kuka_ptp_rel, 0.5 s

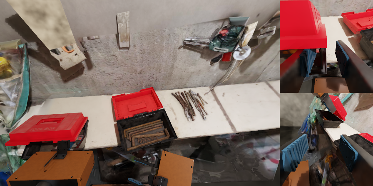R joints 83 -87 -88 -104 74 73 -90, 297 -73 96, 35 90 -28, 93 -30 20, 50. L joints -73 -104 158 -123 64 88 -39, 382 124 114, 79 1 -62, 1 -100 0, 30. Camera 253 -85 566, 59 -1 -81, -1 -100 0

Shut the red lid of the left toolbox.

R: PTP_REL {A1 -0.11, A2 0.07, A3 0.07, A4 -0.11, A5 -0.02, A6 0.00, A7 0.17}
R: GRIP(49.8)
L: PTP_REL {A1 4.11, A2 -3.26, A3 -2.62, A4 -4.87, A5 -7.25, A6 4.16, A7 12.52}
L: GRIP(29.8)
